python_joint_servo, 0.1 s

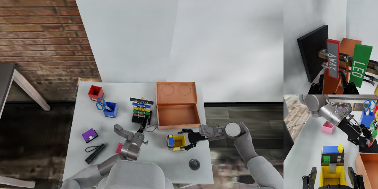R joints 39 82 -66 -94 53 -22 71, 301 -224 120, -9 89 -44, 100 10 0, 70. L joints -13 15 59 -108 -104 -42 39, 436 -48 56, 84 -32 -45, 45 -8 89, 37. Camera 15 -21 1214, 45 1 -89, 2 -100 0
right.servo_j([0.688, 1.433, -1.147, -1.643, 0.923, -0.380, 1.238])
right.gripper.move(0.070)
left.servo_j([-0.231, 0.270, 1.035, -1.893, -1.821, -0.742, 0.679])
left.gripper.move(0.037)

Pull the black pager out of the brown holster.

left.servo_j([-0.225, 0.280, 1.040, -1.915, -1.811, -0.751, 0.691])
left.gripper.move(0.038)
